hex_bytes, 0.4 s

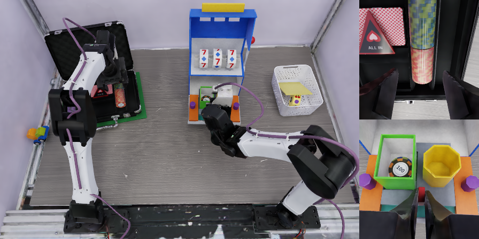R 109 849 525, 4 34 94, 100 0 -4, 8. L -270 881 652, -7 93 37, 98 0 20, 62. Camera 970, -2 87 49, 100 2 0

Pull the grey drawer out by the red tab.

8087F87FD7FC80B803FD58008008008008008004DC
